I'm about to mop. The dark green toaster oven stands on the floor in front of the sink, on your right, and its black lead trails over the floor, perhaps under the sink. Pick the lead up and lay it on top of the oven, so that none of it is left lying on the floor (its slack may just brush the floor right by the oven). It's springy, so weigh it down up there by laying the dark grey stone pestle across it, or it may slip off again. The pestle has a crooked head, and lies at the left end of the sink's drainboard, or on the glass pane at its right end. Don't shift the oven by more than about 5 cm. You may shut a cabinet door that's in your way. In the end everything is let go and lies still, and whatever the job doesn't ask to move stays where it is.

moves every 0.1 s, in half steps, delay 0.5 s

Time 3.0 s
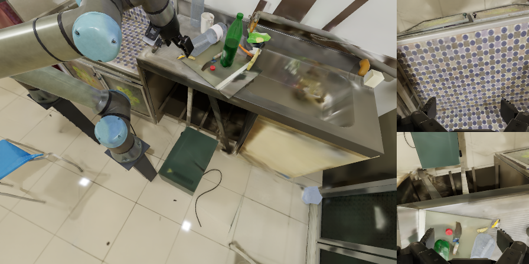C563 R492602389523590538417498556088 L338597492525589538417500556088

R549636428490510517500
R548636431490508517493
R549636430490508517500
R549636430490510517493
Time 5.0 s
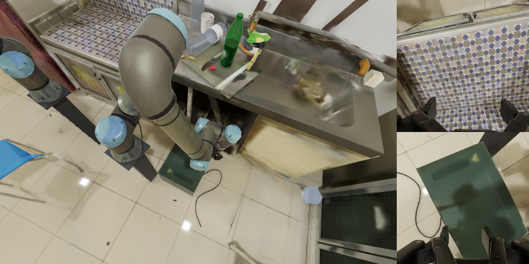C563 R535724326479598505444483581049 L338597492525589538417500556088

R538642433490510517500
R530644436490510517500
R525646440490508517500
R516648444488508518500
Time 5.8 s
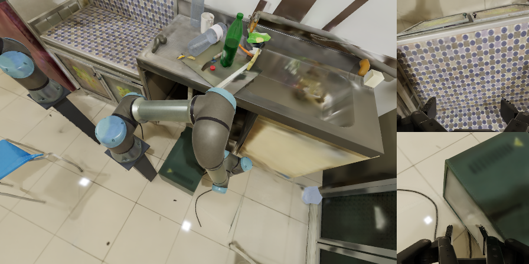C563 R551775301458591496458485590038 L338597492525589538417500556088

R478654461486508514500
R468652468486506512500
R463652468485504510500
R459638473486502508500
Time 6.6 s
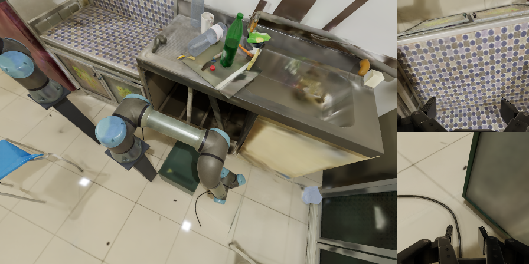C563 R548830285441580486469493595038 L338597492525589538417500556088

R485524495
R492510497
R496506500
hold
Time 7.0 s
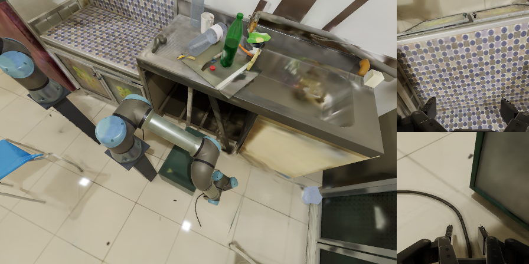C563 R541850281439577482470499596038 L338597492525589538417500556088

hold
hold
R498502501498498501489
R498504501498498501489
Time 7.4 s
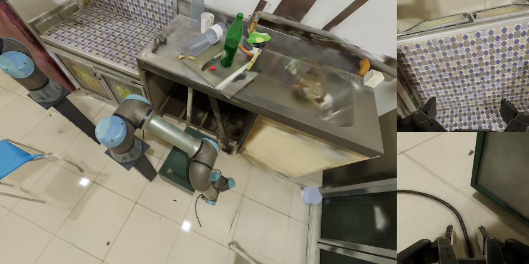C563 R539854280439577482471499596038 L338597492525589538417500556088

R499506503500500500489
R499506503
R499506503
R498504501
R500504500
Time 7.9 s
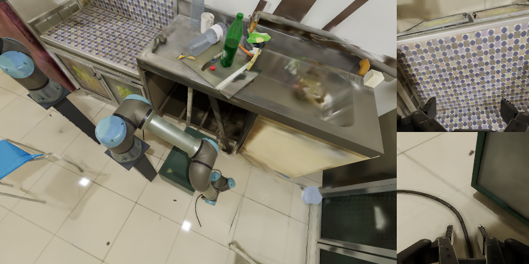C563 R538854280439577481470500595033 L338597492525589538417500556088

R498506501
R498506501
R500506500
R500506500
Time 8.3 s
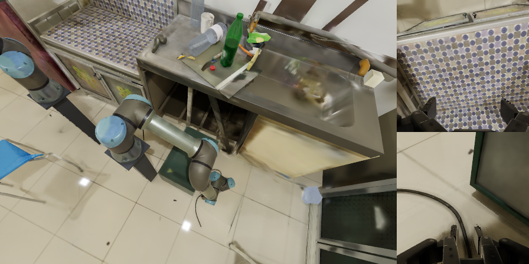C563 R538855281439577481471500596027 L338597492525589538417500556088

R500500500
R500500500
hold
R496498502
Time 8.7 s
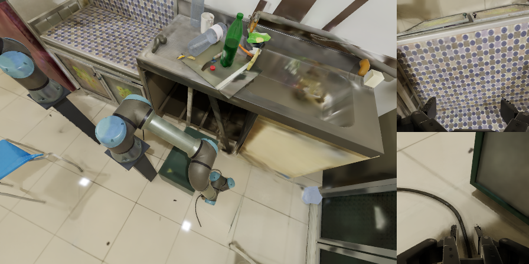C563 R538856281439577481471500596027 L338597492525589538417500556088

R502498499500500500473
R502498499500500500473
R502498499500500500474
R502500499500500500489
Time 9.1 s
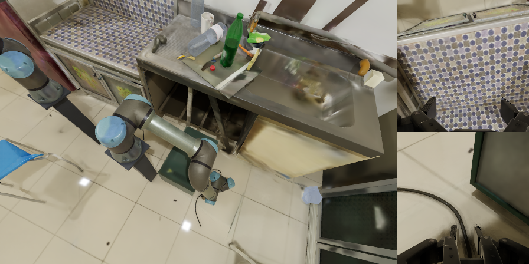C563 R538856281439577481471500596027 L338597492525589538417500556088

R502500499500500500495
R502500499500500500495
R500500500500500500495
hold
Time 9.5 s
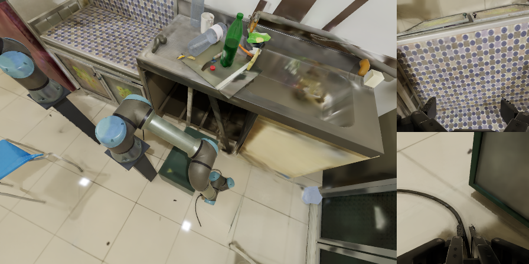C563 R537856281439577482471499596008 L338597492525589538417500556088

R504494500501502502495
R507488501
R515470500502504504495
R520458501502506504495
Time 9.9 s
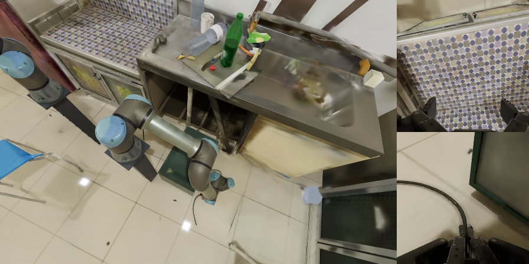C563 R538855281439577482471499596005 L338597492525589538417500556088

R524434505503508501495
R524420512501506497495
R522396517499504492495
R521386520495502489495
R514376524495502483495
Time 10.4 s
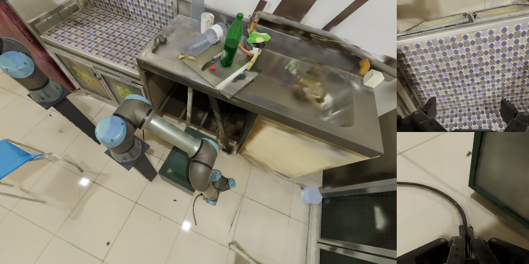C563 R539852281437576483472498596005 L338597492525589538417500556088

R516374524494502481495
R511372526494500479495
R512370525492500480495
R506370530491498478495
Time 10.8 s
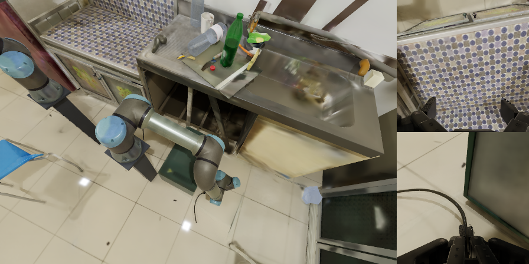C563 R543837283438577486476498597005 L338597492525589538417500556088

R504370531493500477495
R495374536493498477495
R492376538493500477495
R481378542490498476495
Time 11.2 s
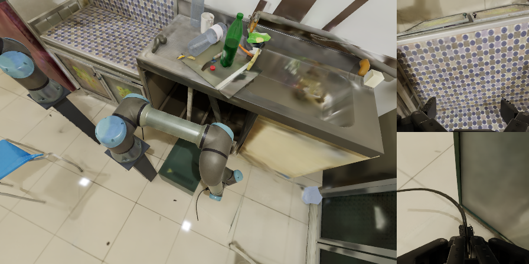C563 R545814288447583483477505597005 L338597492525589538417500556088

R475380545492498475495
R468384550492498475495
R466386550492498475495
R461392559493500477495
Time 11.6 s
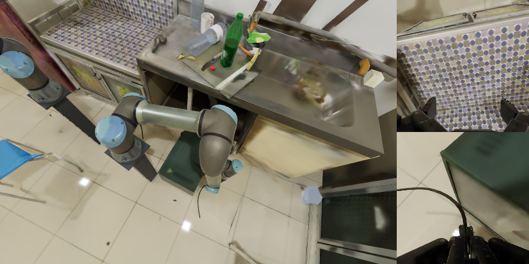C563 R545791294460589479477513597005 L338597492525589538417500556088

R460398562493500477495
R462424572497506482495
R463448578503508486495
R467490583510514492495
